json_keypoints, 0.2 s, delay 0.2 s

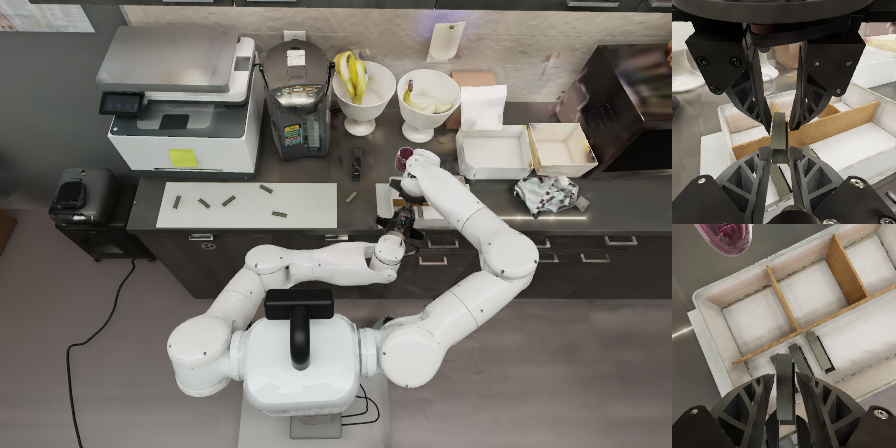R 509 -318 91, 28 -11 -95, -42 -90 -2, 15. L 471 -301 86, 84 -39 -38, -43 -90 0, 13. Camera -158 -44 1167, 48 -3 -88, -3 -100 2
{"right": {"points": [475.0, -304.7, 205.6, 516.2, -301.9, 91.6, 501.2, -333.9, 90.9]}, "left": {"points": [370.0, -253.5, 131.5, 463.5, -315.9, 86.2, 477.8, -285.7, 86.3]}}

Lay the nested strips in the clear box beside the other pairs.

{"right": {"points": [474.9, -307.5, 206.4, 515.8, -307.6, 92.5, 502.7, -334.9, 91.9]}, "left": {"points": [369.9, -253.6, 131.4, 461.0, -321.3, 86.1, 480.3, -280.3, 86.3]}}
